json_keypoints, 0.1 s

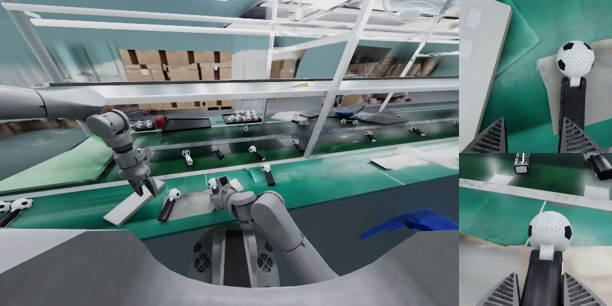R 212 95 50, 67 36 -65, 47 -88 -1, 47. L 154 396 124, 0 0 -100, -9 -100 0, 61. Base. Camera -234 23 600, 84 0 -55, 0 -100 0
{"right": {"points": [131.6, 52.0, 127.7, 196.0, 125.1, 49.8, 227.6, 65.5, 49.4]}, "left": {"points": [153.7, 395.7, 243.9, 150.5, 356.0, 123.7, 157.8, 436.4, 124.1]}, "base": [0.0, 0.0, 0.000]}

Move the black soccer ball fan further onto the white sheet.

{"right": {"points": [132.1, 52.7, 111.1, 207.1, 106.1, 33.2, 218.1, 85.2, 33.1]}, "left": {"points": [153.8, 395.6, 244.0, 150.5, 355.1, 123.8, 157.9, 437.1, 124.2]}}
